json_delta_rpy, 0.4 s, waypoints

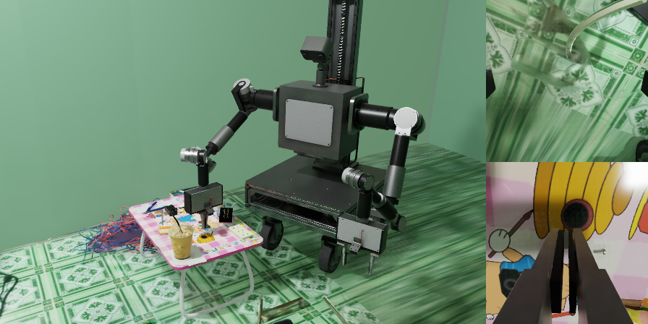R 609 -196 48, 0 -1 -100, 97 -24 0, 2. L 545 418 71, 4 0 -100, 0 -100 0, 82. Base. Camera 1753 858 882, -75 -57 -34, -60 80 0

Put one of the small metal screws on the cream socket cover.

{"right": {"position": {"x": -88.0, "y": 70.4, "z": -5.3}, "rotation": {"roll": 0.0, "pitch": -0.1, "yaw": -9.5}, "grip": 0.00}, "left": {"position": {"x": 0.0, "y": 0.2, "z": 0.0}, "rotation": {"roll": 0.0, "pitch": 0.0, "yaw": 0.1}}, "base": {"forward": -0.1, "left": 0.0, "turn_left": 0.0}}
